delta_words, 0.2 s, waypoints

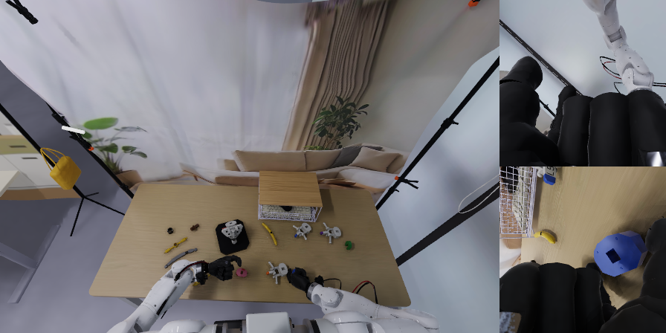R 277 1237 388, 27 77 57, 91 -2 -42, 70, tips -23 -103 214, -7 -189 211, -20 -127 106, -7 -125 94, 13 -116 90. L -53 980 330, 52 -84 -12, 85 51 13, 36, tips -21 130 208, -3 173 204, -19 130 105, -5 128 94, 12 123 87. Camera 1270, 1 74 67, 100 -1 0

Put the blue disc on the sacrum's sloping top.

R right 1 down 5 away 10 tipaway 0 open 2t501500500i500501500 L right 0 close 1t500500500
